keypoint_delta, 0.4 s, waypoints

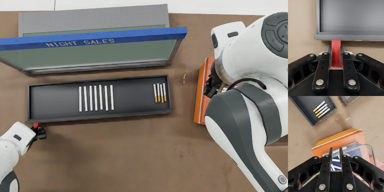R 205 610 140, 3 100 5, 50 -6 87, 18. L -383 833 2, -3 94 34, 100 0 9, 18. Camera 877, 2 99 15, 100 -2 0

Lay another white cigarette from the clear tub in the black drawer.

R608504481503499479484503496 L500500500482500498517500501
